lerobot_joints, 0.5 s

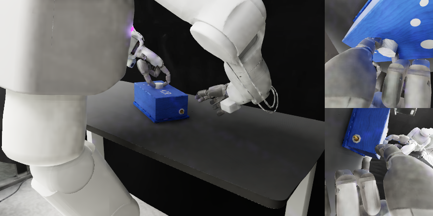R joints 34 -56 35 74 -73 27 25, 371 -197 91, -35 87 -35, -85 -14 50, 25, tips -41 -82 195, -38 -113 194, -19 -80 97, 0 -82 92, 20 -87 81. L joints 114 -17 -63 100 -66 -29 -8, 386 5 110, -13 -28 -95, 90 -44 1, 30, tips -43 81 196, -42 120 197, -17 78 100, 1 80 93, 21 82 84. Camera -416 -699 347, 73 62 -30, 65 -76 0
{"right_j1.pos": 34.5, "right_j2.pos": -56.0, "right_j3.pos": 35.4, "right_j4.pos": 74.0, "right_j5.pos": -73.4, "right_j6.pos": 26.9, "right_j7.pos": 24.7, "right_grip.pos": 26, "right_thumb_x.pos": -41.2, "right_thumb_y.pos": -82.4, "right_thumb_z.pos": 194.7, "right_index_x.pos": -37.9, "right_index_y.pos": -113.1, "right_index_z.pos": 194.2, "right_middle_x.pos": -19.2, "right_middle_y.pos": -79.8, "right_middle_z.pos": 96.6, "right_ring_x.pos": 0.3, "right_ring_y.pos": -82.0, "right_ring_z.pos": 92.4, "right_little_x.pos": 20.0, "right_little_y.pos": -87.4, "right_little_z.pos": 80.9, "left_j1.pos": 113.8, "left_j2.pos": -17.0, "left_j3.pos": -63.1, "left_j4.pos": 99.7, "left_j5.pos": -66.1, "left_j6.pos": -29.3, "left_j7.pos": -8.5, "left_grip.pos": 31, "left_thumb_x.pos": -43.4, "left_thumb_y.pos": 81.4, "left_thumb_z.pos": 195.9, "left_index_x.pos": -41.8, "left_index_y.pos": 119.9, "left_index_z.pos": 197.2, "left_middle_x.pos": -16.6, "left_middle_y.pos": 78.2, "left_middle_z.pos": 100.3, "left_ring_x.pos": 1.2, "left_ring_y.pos": 79.6, "left_ring_z.pos": 93.0, "left_little_x.pos": 20.8, "left_little_y.pos": 82.4, "left_little_z.pos": 84.1}

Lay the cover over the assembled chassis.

{"right_j1.pos": 34.5, "right_j2.pos": -56.0, "right_j3.pos": 35.4, "right_j4.pos": 74.0, "right_j5.pos": -73.4, "right_j6.pos": 26.9, "right_j7.pos": 24.7, "right_grip.pos": 28, "right_thumb_x.pos": -40.9, "right_thumb_y.pos": -83.3, "right_thumb_z.pos": 194.3, "right_index_x.pos": -37.8, "right_index_y.pos": -112.8, "right_index_z.pos": 194.1, "right_middle_x.pos": -19.2, "right_middle_y.pos": -79.9, "right_middle_z.pos": 96.5, "right_ring_x.pos": 0.2, "right_ring_y.pos": -82.0, "right_ring_z.pos": 92.4, "right_little_x.pos": 20.0, "right_little_y.pos": -87.5, "right_little_z.pos": 80.9, "left_j1.pos": 112.4, "left_j2.pos": -17.8, "left_j3.pos": -63.0, "left_j4.pos": 98.5, "left_j5.pos": -65.9, "left_j6.pos": -29.9, "left_j7.pos": -6.7, "left_grip.pos": 0, "left_thumb_x.pos": -43.4, "left_thumb_y.pos": 81.3, "left_thumb_z.pos": 195.9, "left_index_x.pos": -41.7, "left_index_y.pos": 119.7, "left_index_z.pos": 197.2, "left_middle_x.pos": -16.6, "left_middle_y.pos": 78.2, "left_middle_z.pos": 100.3, "left_ring_x.pos": 1.2, "left_ring_y.pos": 79.7, "left_ring_z.pos": 92.9, "left_little_x.pos": 20.8, "left_little_y.pos": 82.4, "left_little_z.pos": 84.1}
